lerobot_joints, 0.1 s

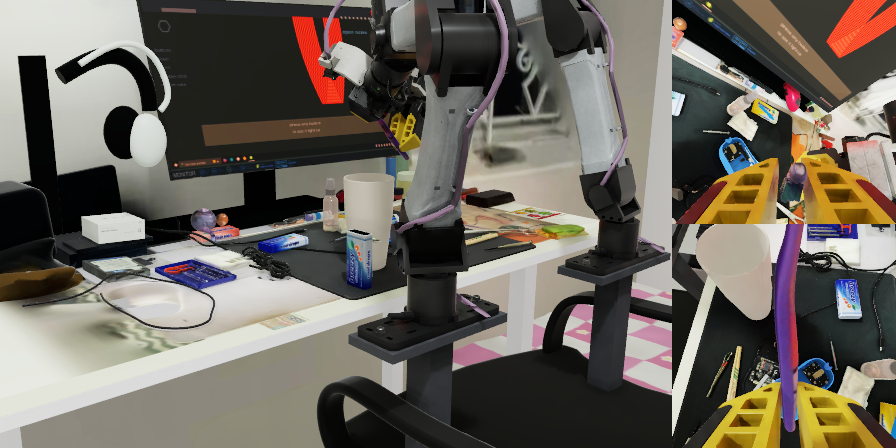R joints 10 107 94 -73 -41 -87, 335 -49 183, -7 66 -75, 99 14 3, 10. L joints -31 64 52 -15 -5 -56, 324 45 259, 81 -38 -45, 7 -70 71, 15. Camera -611 876 366, 75 -61 -24, -63 -77 0
{"right_j1.pos": 10.2, "right_j2.pos": 106.6, "right_j3.pos": 93.6, "right_j4.pos": -73.4, "right_j5.pos": -41.3, "right_j6.pos": -86.7, "right_grip.pos": 10, "left_j1.pos": -30.5, "left_j2.pos": 63.8, "left_j3.pos": 51.6, "left_j4.pos": -14.9, "left_j5.pos": -5.1, "left_j6.pos": -55.7, "left_grip.pos": 16}

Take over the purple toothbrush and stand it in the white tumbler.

{"right_j1.pos": 10.2, "right_j2.pos": 106.6, "right_j3.pos": 93.6, "right_j4.pos": -73.4, "right_j5.pos": -41.4, "right_j6.pos": -86.7, "right_grip.pos": 0, "left_j1.pos": -30.4, "left_j2.pos": 64.2, "left_j3.pos": 52.8, "left_j4.pos": -15.5, "left_j5.pos": -4.8, "left_j6.pos": -55.0, "left_grip.pos": 0}
